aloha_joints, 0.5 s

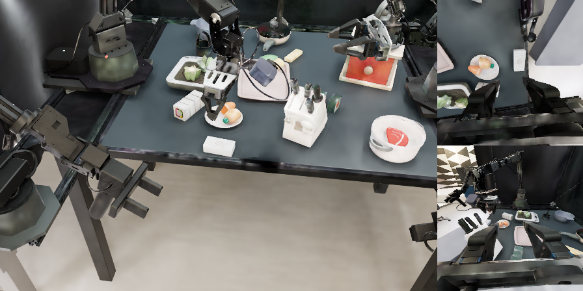R joints 21 -17 75 16 -57 -10, -69 -127 197, -13 99 -3, 99 13 2, 54. L joints -36 19 3 2 73 -26, -238 131 96, 2 3 -100, -99 15 -2, 54. Camera -965 26 615, 75 10 -65, 14 -99 0
[-0.622, 0.327, 0.046, 0.032, 1.279, -0.459, 1.00, 0.366, -0.298, 1.307, 0.278, -0.986, -0.182, 1.00]

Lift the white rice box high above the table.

[-0.625, 0.314, 0.041, 0.032, 1.279, -0.461, 1.00, 0.372, -0.294, 1.299, 0.283, -0.998, -0.180, 1.00]
